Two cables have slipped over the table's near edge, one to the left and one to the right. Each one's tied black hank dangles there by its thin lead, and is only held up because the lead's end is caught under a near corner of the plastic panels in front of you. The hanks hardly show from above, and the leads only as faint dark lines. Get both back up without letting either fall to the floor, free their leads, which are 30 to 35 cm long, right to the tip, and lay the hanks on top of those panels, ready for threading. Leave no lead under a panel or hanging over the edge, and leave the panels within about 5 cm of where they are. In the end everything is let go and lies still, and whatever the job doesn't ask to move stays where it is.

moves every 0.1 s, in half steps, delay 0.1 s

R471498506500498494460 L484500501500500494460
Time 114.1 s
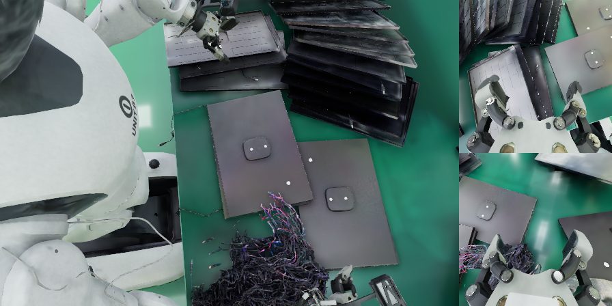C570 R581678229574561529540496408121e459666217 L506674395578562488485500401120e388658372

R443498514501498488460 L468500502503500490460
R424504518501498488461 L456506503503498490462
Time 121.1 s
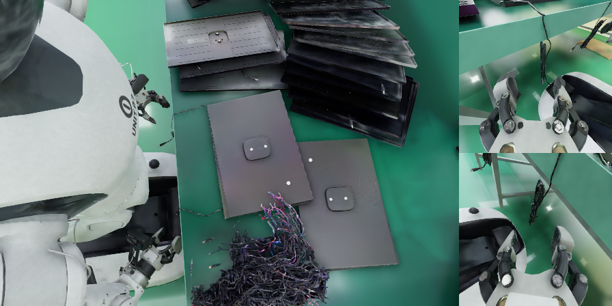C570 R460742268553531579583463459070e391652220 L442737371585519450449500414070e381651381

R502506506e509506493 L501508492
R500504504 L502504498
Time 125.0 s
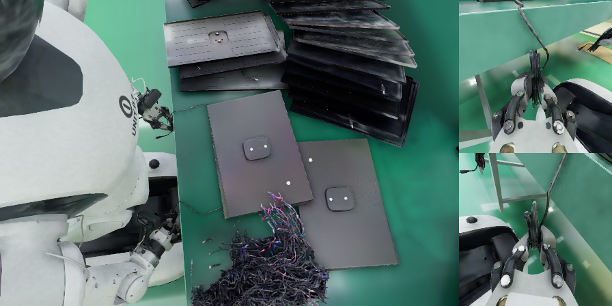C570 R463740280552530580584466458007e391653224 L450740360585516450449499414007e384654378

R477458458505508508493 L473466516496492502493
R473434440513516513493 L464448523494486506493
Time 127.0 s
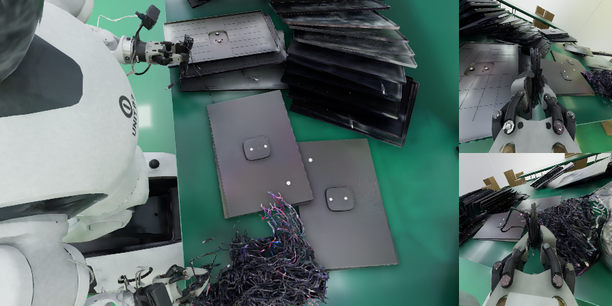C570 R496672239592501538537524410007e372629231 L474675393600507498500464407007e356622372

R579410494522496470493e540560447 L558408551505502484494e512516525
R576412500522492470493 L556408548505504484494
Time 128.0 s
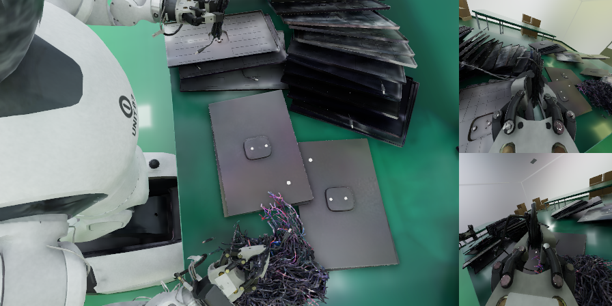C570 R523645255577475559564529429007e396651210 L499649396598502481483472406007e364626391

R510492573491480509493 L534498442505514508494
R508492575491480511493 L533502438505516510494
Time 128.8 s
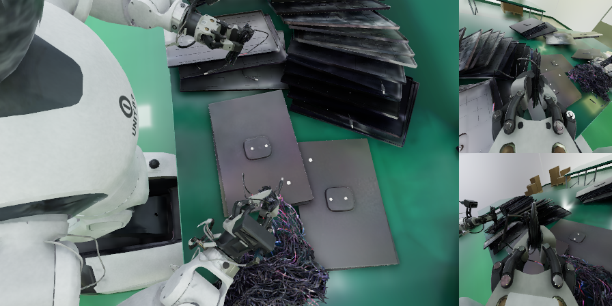C570 R527646284560498580577531443007e417658201 L511652374591520463469475408007e377629405

R505494565493482510493 L526502444503514508494
R503494538498488506493 L519498465502508504494
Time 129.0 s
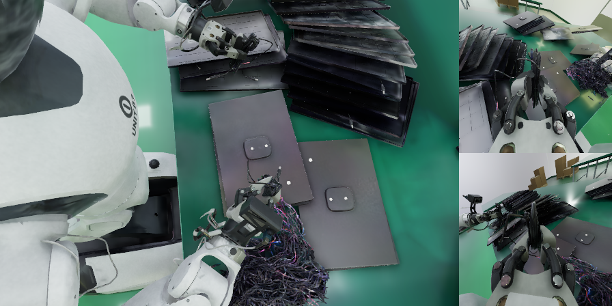C570 R527646291555503584579532447007e423660201 L514653368588524459465475410007e381630407

R504494530498490506493 L514498471502508504494
R504500532495490508493e537514513 L514502471502508506494
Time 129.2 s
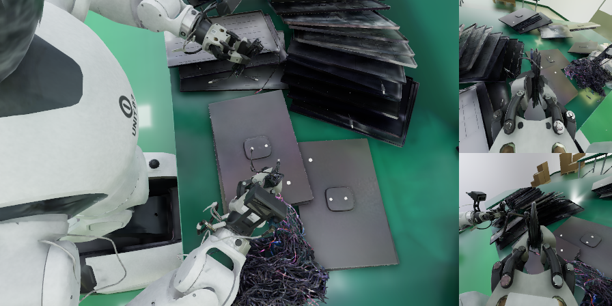C570 R528646293552505585580533449007e428661201 L515653365587525457463475410007e384631410

R503496534496490506493e537514517 L514500473502508504494
R504496526498494506493 L512500479502506502494
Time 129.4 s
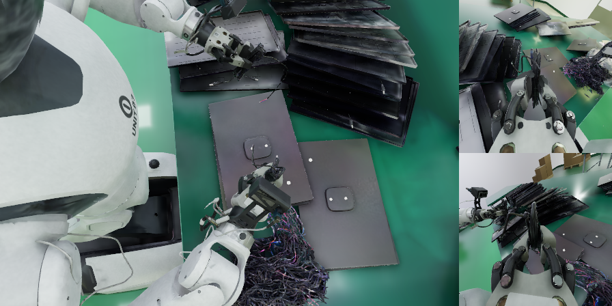C570 R528646297549509587581533451007e431662202 L517653362585527455461475411007e387631411

R502496522500494504493 L509500485502504502494
R501496518500494504493 L509500487
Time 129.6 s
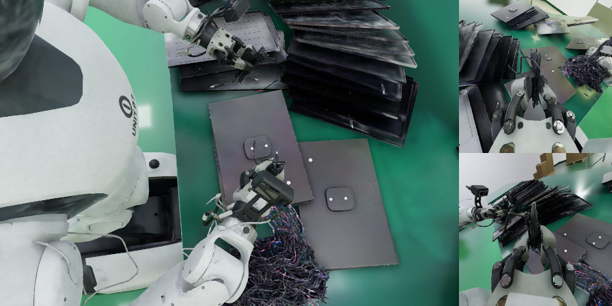C570 R528646299547510588581534452007e434663203 L517653361584528454460475412007e389631412

R501498514 L507500488502502502494
R501498512500496502493 L505502488
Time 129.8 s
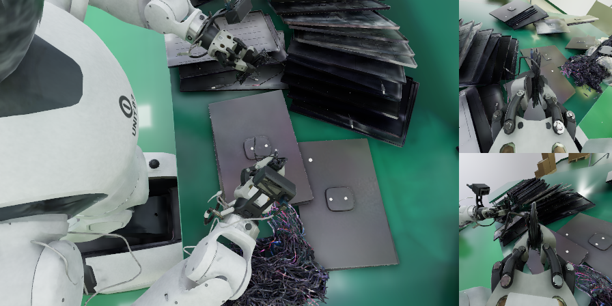C570 R529646300546511588582534453007e436663204 L518654360584529454460475412007e390632413

R501500514 L505500490500504502494
R501498514500496504493 L505500488
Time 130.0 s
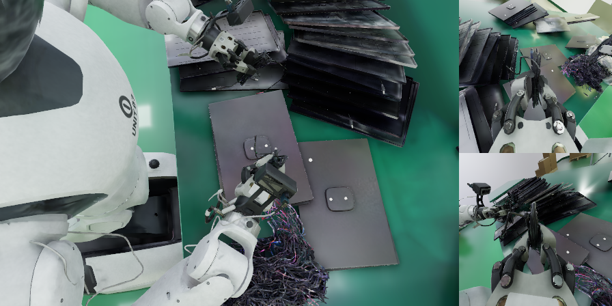C570 R529646301545511589582534454007e437663204 L518654359583530453459475412007e391632414

R499498512 L507498492502502502494
R500496506 L502500494
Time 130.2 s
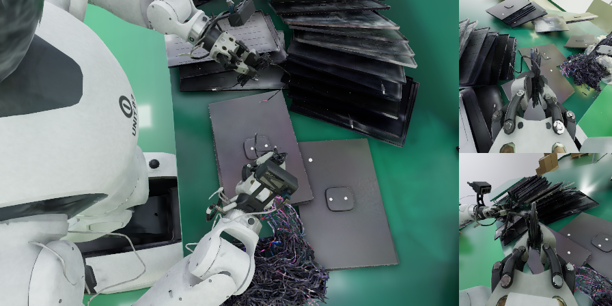C570 R529646302544513589582534455007e438664205 L519654358582531453459475412007e392632414

L502496496
hold
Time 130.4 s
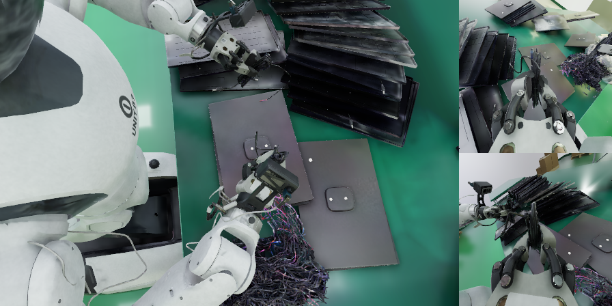C570 R529646303544513589582535455007e438664205 L519654358582531452459475412007e393632414

hold
hold
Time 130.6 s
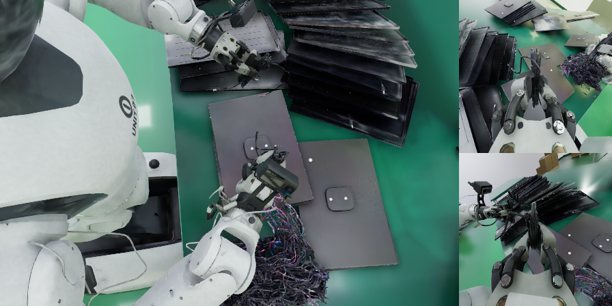C570 R529646303544512589582535455007e438664205 L519654358582531452459475412007e393632414

hold
hold
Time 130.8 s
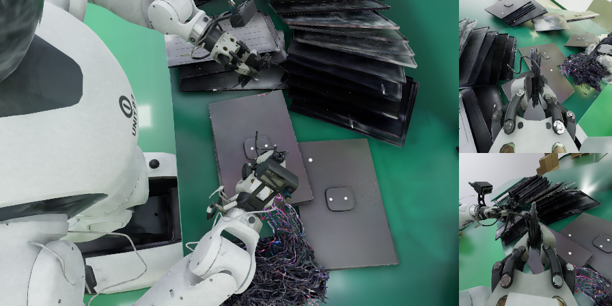C570 R529646303544512589582535455007e438664205 L519654358582531452459475412007e393632414

hold
hold
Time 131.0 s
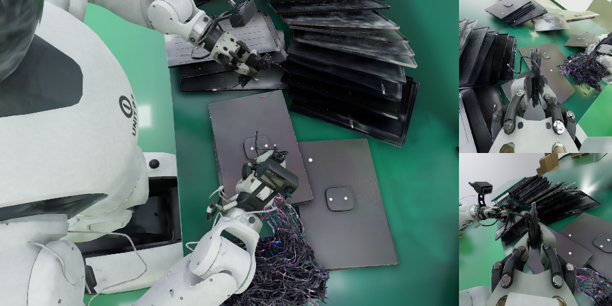C570 R529646303544512589582535455007e438664205 L519654358582531452459475412007e393632414

hold
hold
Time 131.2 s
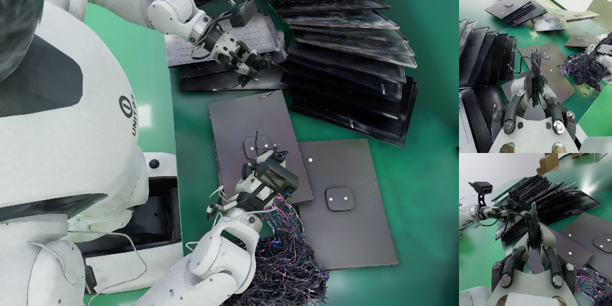C570 R529646303544512589582535455007e438664205 L519654358582531452459475412007e393632414

R498520502493502508493 L488514477502504506494
R494538506487504513493 L478528452503508514494
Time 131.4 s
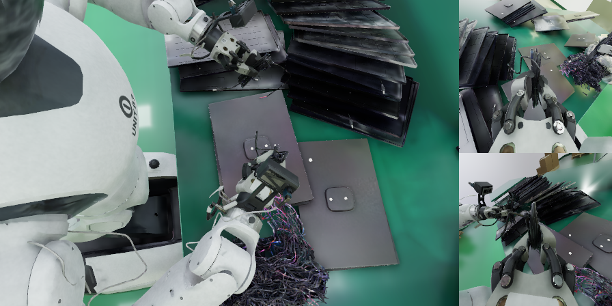C570 R529648303544515589581537454007e438664205 L519655356581533452459475412007e394632415

R491542507483502513493 L473532440503510516494
R491552507479504516493 L476540452506506523494
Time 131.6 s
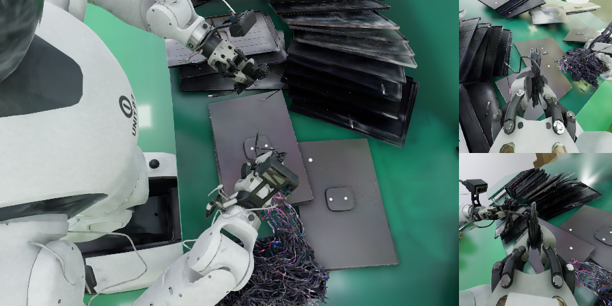C570 R528653304544522587578539451007e439664205 L516658350578538450457473414007e395632415

R491564507474508522493 L477552462510504531494
R487568509474508522493 L482554471510504533494
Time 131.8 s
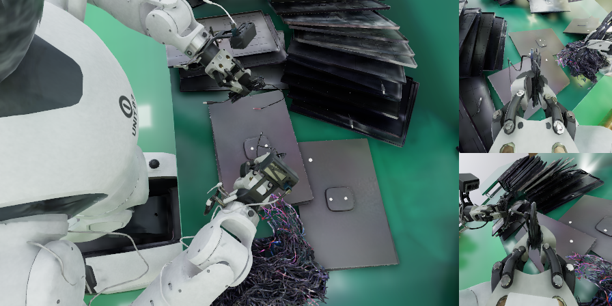C570 R527660304544534583573541445007e440664206 L513664347572549451460471413007e399633416

R487564511474506522493 L486554477512502533494
R489566509474506522493 L489556483514500533494
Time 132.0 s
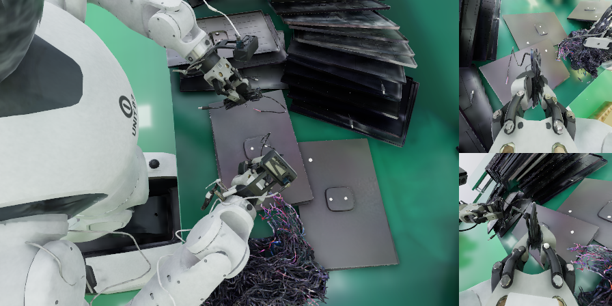C570 R525667305542546578568542439007e442665207 L511670345564560453463470412007e404634417

R491564509474506522493 L491554483512500533494
R491568507474506522493 L495556488512500533494
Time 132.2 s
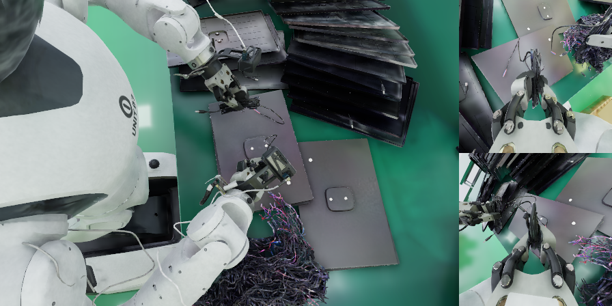C570 R524674305539557573562542434007e445665209 L509677343556570456467470410007e409637416

R493568508474506522493 L497558492514498531494
R494570504472506522493 L502562496516498531494
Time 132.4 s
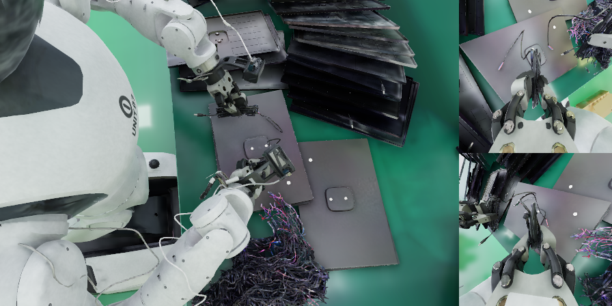C570 R523682306535566566557541429007e449666211 L509683343547579460472471409007e415640415

R496570504472506520493 L504566498518498531494e565538469
R500542502483504511493 L508538501511498517494e540524479
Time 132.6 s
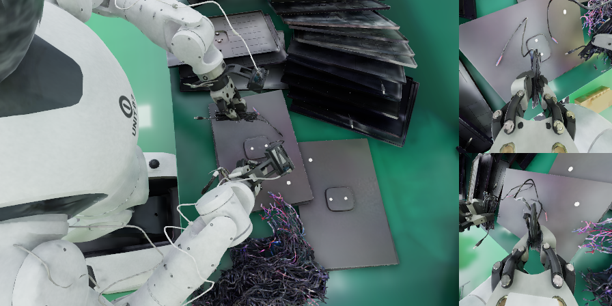C570 R522689306531575558552538423007e452666214 L508690343537586466476474406007e421644413

R500538500485502511493 L508536499509496515494
R500546496481504513493 L508546507513494519494
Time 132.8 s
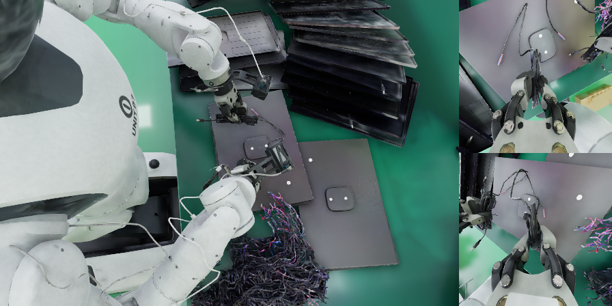C570 R521692306528579555550536421007e454666216 L509693343534589469478476405007e425646410

R500548498481504513493 L508546505511496519494
R502526500489502507493e535488495 L506524502505498508494
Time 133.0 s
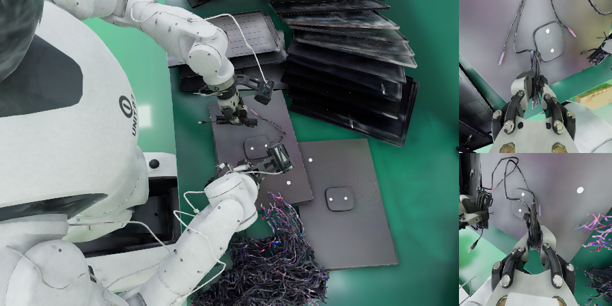C570 R521698306524584549547534418007e457666217 L509698344527592473482478404007e429647409

R504520498492502505493e535484487 L506522502506498506494e528490504
R502524494490500505493 L504526504507498509494e534488507
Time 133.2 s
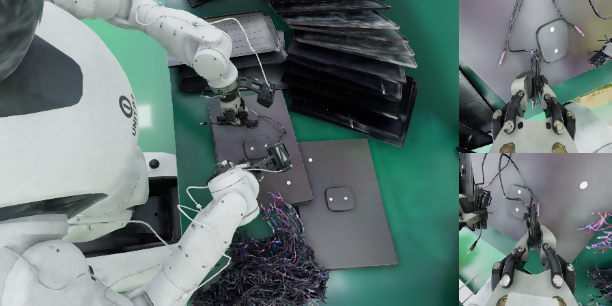C570 R521699306523586546546533417007e460665217 L510700343525593475483479404007e432647409

R500524496490500505493 L505524508507500509494
R500520498492502505493 L504518504505500508494
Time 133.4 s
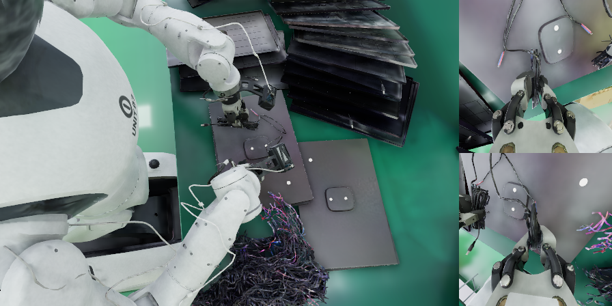C570 R520702306520588543545531416007e462664217 L510702344522595478484481403007e434646409

R504516498494502504493e527488494 L504516502504498506494
R504512498e527484488 L504514502504498504494e522488506
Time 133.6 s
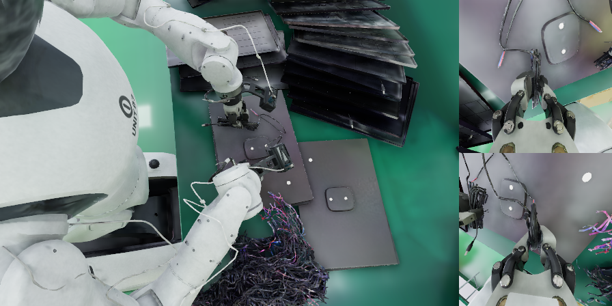C570 R520704306519589542543531415007e464664217 L510704345520596479485482403007e436646409

R504510494494500502493 L502512502504498504494e523484508
R500512496494500502493 L504510506506500504494
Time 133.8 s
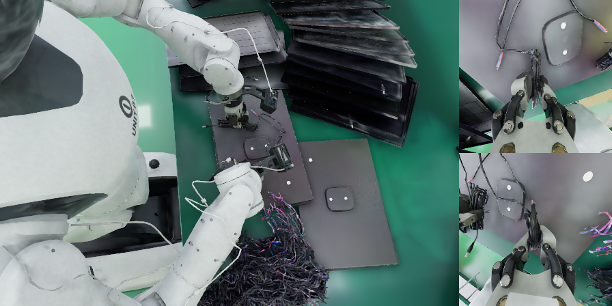C570 R521705306518590540543529415007e466663217 L510705345519596480486483403007e438645409

R500512498494500502493 L504512502
R502510498 L504510500502500502494
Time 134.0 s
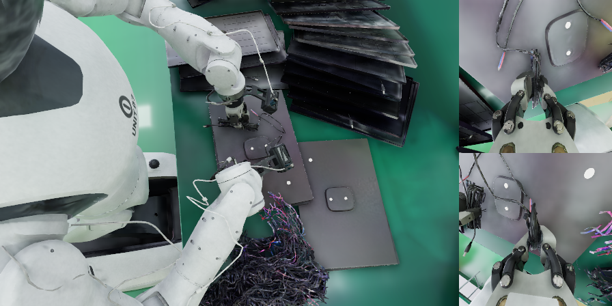C570 R520706306517591539543528414007e467662217 L510706345517597481486484402007e439644409

R504506498e515490493 L502506500e512490505
R502504498e513490493 Le512490507
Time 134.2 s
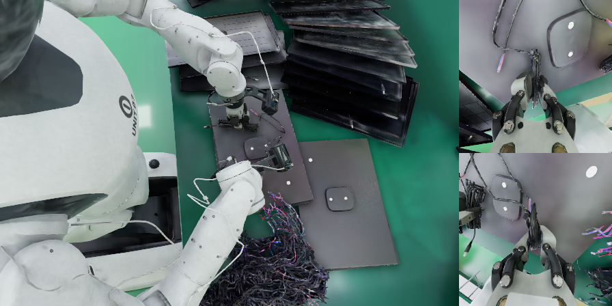C570 R520706306517591538543528414007e468662217 L510707344517597481486483402007e440644409

R502502496 L502500504
R502502496
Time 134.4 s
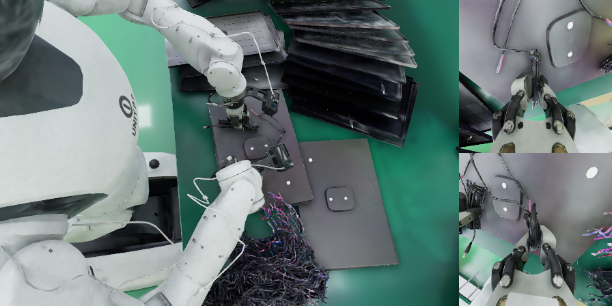C570 R520706306518591538543528414007e469661216 L511707345517597482486484402007e441643410

R502502496
R502502496
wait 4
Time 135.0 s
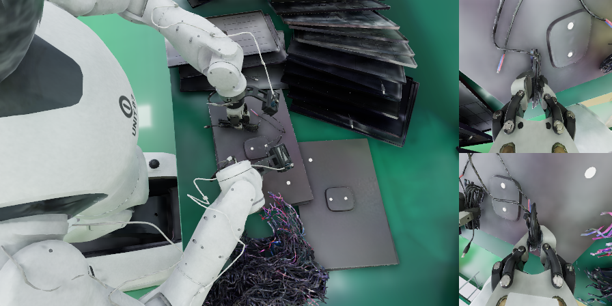C570 R521707306518591538543527414007e469661216 L511707345517597482486484402007e441643410

R500500500500500502529 L500502500500500500530
R500500500500500502529 L500502500500500500530
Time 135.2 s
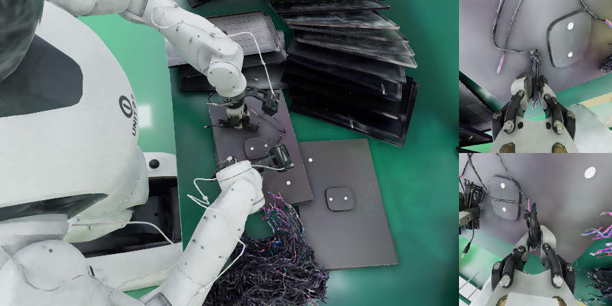C570 R521707306518591537543527414013e469661216 L511707345517597482486484402013e441643410

R500498502500500500522 L500500500500500500522
R500498502500500500506 L500500500500500500505
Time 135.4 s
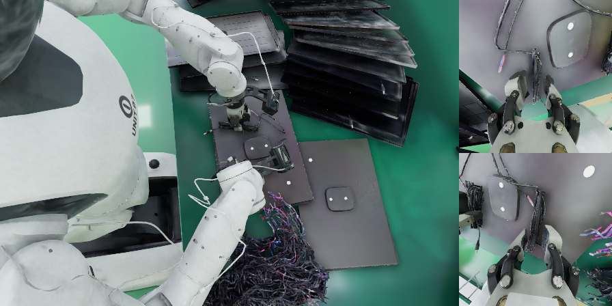C570 R521707305517591537543527414034e469661216 L511707345517597482486484402035e441643410

hold
hold
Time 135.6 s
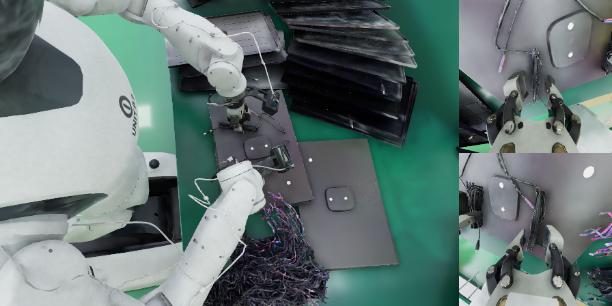C570 R521707306517591537543527414035e469661216 L511707345517597482486484402035e441643410

hold
R496460494510500495500 L498460504492500493500
R495424486519500489500 L495422508485500485500
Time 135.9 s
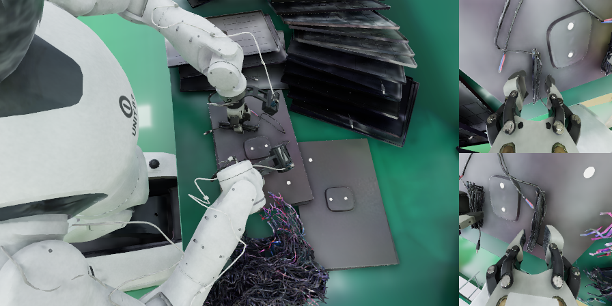C570 R520704306518590540543529415035e468661214 L510705345518596480486482403035e439642411

R506412468521498484500 L504406528486504477500
R513418459520496479500 L505412540488506475500
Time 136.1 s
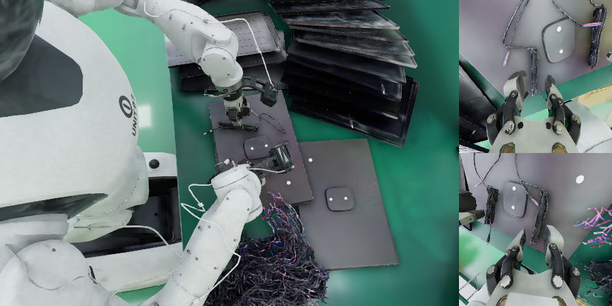C570 R521695303523585547546533417035e465660209 L510695347525593474483477404035e434638416

R526426448518494475500 L514422557490508473500
R530434444516492473500e467468429 L515430565492510471500
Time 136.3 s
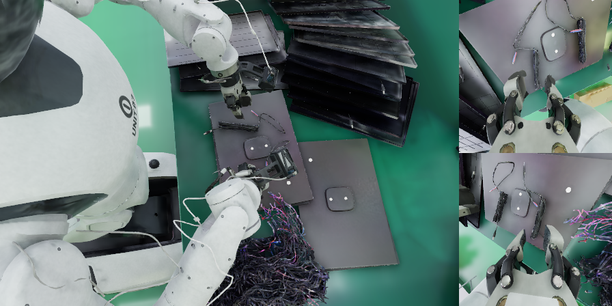C570 R523687299529579554551535421035e462658203 L512687352533589468477475406035e428632421

R537440441512494473500e467464431 L518436574496508472500
R537442441512494473500 L517440571496508472500
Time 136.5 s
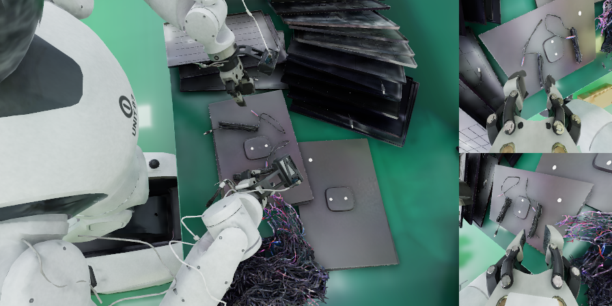C570 R527680293535573558556533424035e459654196 L514680359541584465472475407035e422624425

R523466462507498485500 L509466545499506484500
R505494482 L499494518
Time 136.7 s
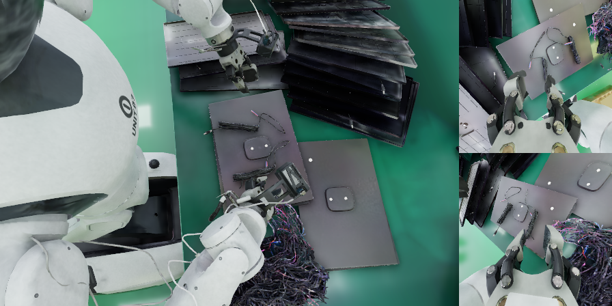C570 R530675289540569561559531426035e457652193 L515675364547581464468477408035e419618427

R496502500
hold
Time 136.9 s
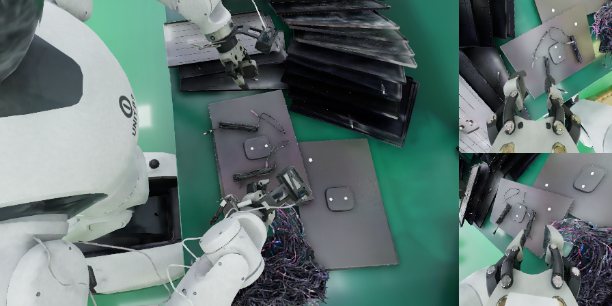C570 R530675289540569561559532426035e456652192 L515676364546581464468477408035e418617428

hold
hold
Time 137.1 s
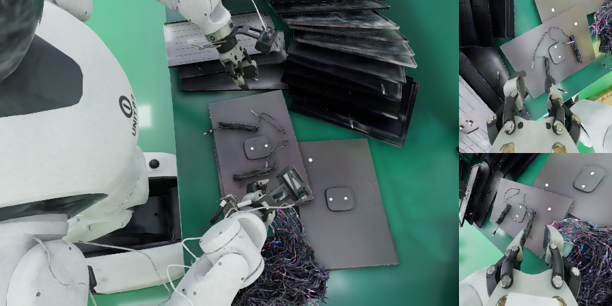C570 R530675289540569561559532426035e456652192 L515676364546581464468477408035e418617428

hold
hold
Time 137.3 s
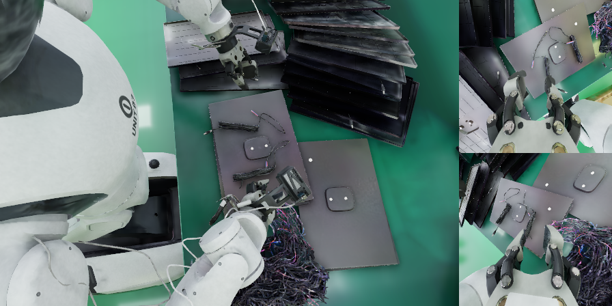C570 R530676289540569561559532426035e456652192 L515676364546581464468477408035e418617428

hold
hold
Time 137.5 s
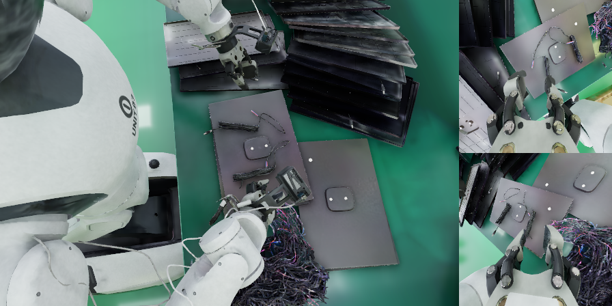C570 R530676289539569561559532426035e456652192 L515676364546581464468477408035e418617428

hold
hold
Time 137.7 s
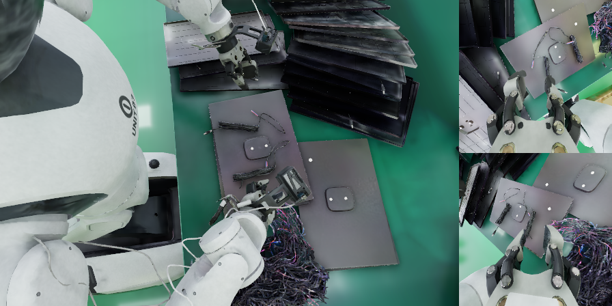C570 R530676289539569561559532426035e456652192 L515676364546581464468477408035e418617428

hold
hold
